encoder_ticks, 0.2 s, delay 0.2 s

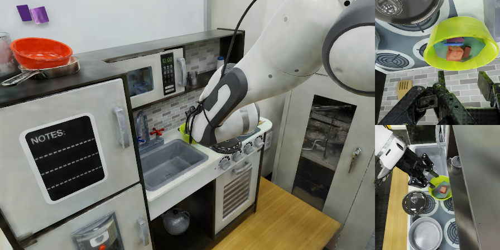R joints 16 46 -22 -101 19 187 5, 807 -102 166, 67 -24 -70, 33 94 0, 48. Camera 199 424 584, 69 -54 -48, -63 -78 -4
2226,2568,1799,895,2268,4176,2106,48

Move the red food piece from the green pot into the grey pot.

2219,2594,1800,925,2265,4165,2112,48
